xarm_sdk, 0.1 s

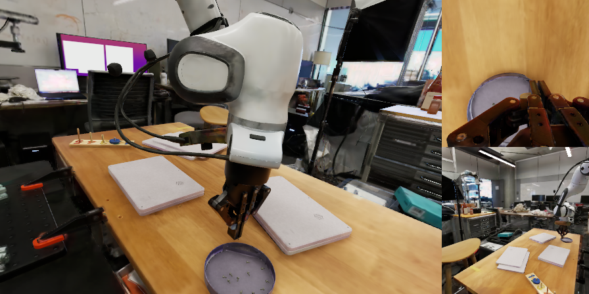R 383 -327 47, -3 5 -100, 100 -8 -3, 2. Camera 107 -541 333, 67 66 -34, 72 -69 8
arm.set_servo_cartesian([383.2, -327.4, 47.2, -178.3, -2.9, 85.3])
arm.set_gripper_position(21)

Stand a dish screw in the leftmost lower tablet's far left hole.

arm.set_servo_cartesian([399.5, -263.6, 66.4, -179.6, -7.4, 106.5])
arm.set_gripper_position(0)
